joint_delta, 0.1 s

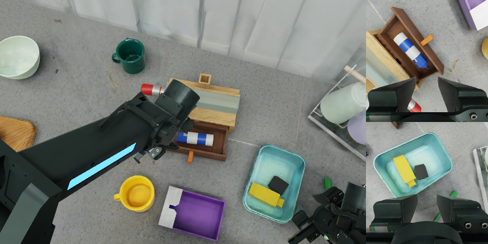R joints -2 104 45 -3 -8 129, 370 -241 94, 42 13 -90, 72 -64 25, 34. L joints -23 128 88 -31 -8 -77, 451 90 96, 29 1 -96, -79 56 -24, 41. Camera 210 0 780, 38 9 -92, 24 -97 0

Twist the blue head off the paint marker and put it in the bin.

R519517505550461412513 L499551594401503378501
